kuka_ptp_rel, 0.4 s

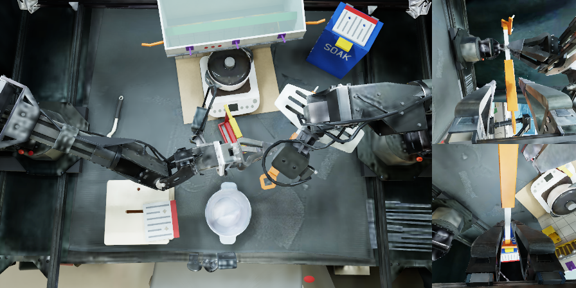R joints 7 -8 3 -8 98 -48, -8 -167 265, 15 -6 -99, 56 83 4, 9. L joints -19 14 22 -54 -47 -48, -64 -91 249, 28 -96 -4, -1 -5 100, 35. Camera -177 14 870, 20 0 -98, 2 -100 0

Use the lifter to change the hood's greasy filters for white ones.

R: PTP_REL {A1 -0.12, A2 -0.07, A3 0.10, A4 0.04, A5 0.03, A6 0.00}
R: GRIP(0.0)
L: PTP_REL {A1 -0.03, A2 0.03, A3 0.08, A4 0.08, A5 -0.10, A6 -0.16}
L: GRIP(36.0)
